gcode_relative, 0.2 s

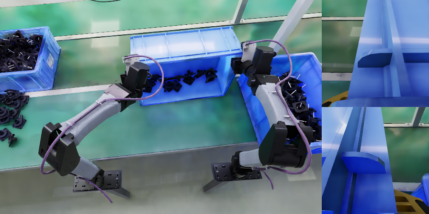R 432 -343 263, 88 7 -47, 8 -100 -1, 16. L 395 111 268, 89 6 -45, 7 -100 0, 16. Camera -151 18 938, 48 -1 -88, -6 -100 -2

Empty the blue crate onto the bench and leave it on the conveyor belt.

T1 G91 G1 X-9.1 Y0.8 Z8.2 A0.5 B-2.3 C0.0 S0.0
T2 G91 G1 X-9.9 Y1.9 Z6.8 A0.1 B-1.9 C0.1 S0.0
